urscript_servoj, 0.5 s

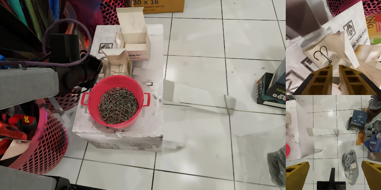R joints -12 77 97 -83 -6 -11, 273 -272 310, 46 1 -89, 1 -100 -1, 94. L joints 4 94 42 4 3 -64, 396 250 54, 67 -1 -74, 69 -38 62, 11. Camera 65 3 547, 45 14 -88, 15 -99 -8
servoj([-0.2178, 1.3393, 1.6869, -1.4543, -0.1130, -0.1909]) # right
rq_move(0) # right
servoj([0.0737, 1.6448, 0.7365, 0.0661, 0.0553, -1.1185]) # left
rq_move(226) # left

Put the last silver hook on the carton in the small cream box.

servoj([0.0752, 1.6497, 0.7249, 0.0591, 0.0537, -1.1132]) # left
rq_move(229) # left
